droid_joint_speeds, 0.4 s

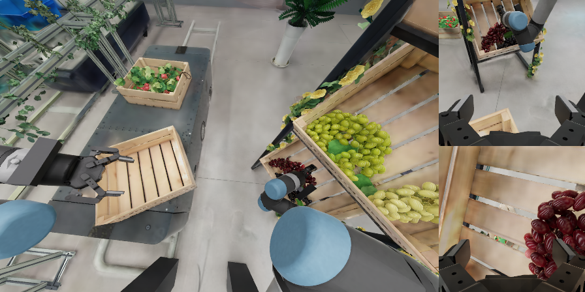R joints -202 -30 103 -223 -127 92, 646 -529 120, 41 -82 -39, -43 20 -88, 85. L joints -178 -84 113 -123 -146 84, 501 200 401, 8 -82 -56, -100 -10 0, 85. Camera 449 -77 763, 43 4 -90, 10 -100 0

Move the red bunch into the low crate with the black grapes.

[0.01, -0.02, 0.02, 0.00, -0.01, 0.00, 0.00, 0.00, 0.00, 0.00, 0.00, 0.00, 0.00, 0.00]
